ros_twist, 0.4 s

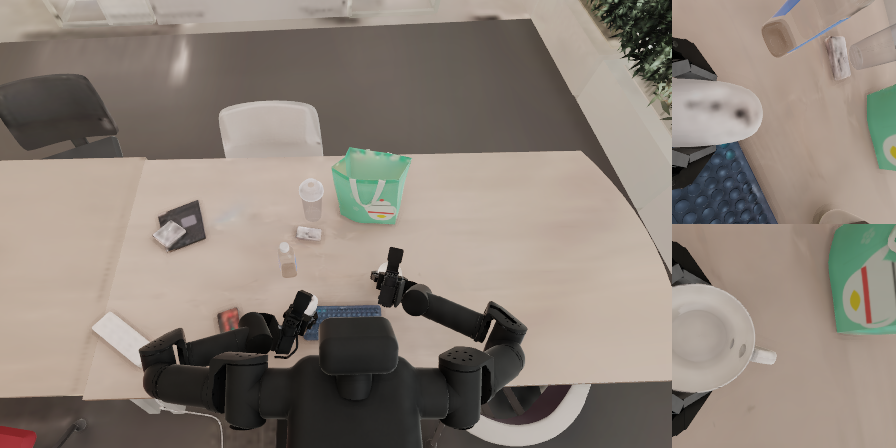R 442 -160 85, 56 -13 -82, -23 -97 0, 84. L 321 137 71, 62 -21 -75, -40 -91 -8, 59. Camera -124 45 1414, 51 -1 -86, 0 -100 1

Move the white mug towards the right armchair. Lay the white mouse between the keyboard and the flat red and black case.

right_twist: {linear: {x: 0.000, y: 0.000, z: 0.000}, angular: {x: 0.00, y: 0.00, z: 0.00}}
right_gripper: {position: 0.043}
left_twist: {linear: {x: -0.172, y: 0.125, z: -0.011}, angular: {x: -0.06, y: 0.25, z: -0.29}}
left_gripper: {position: 0.018}
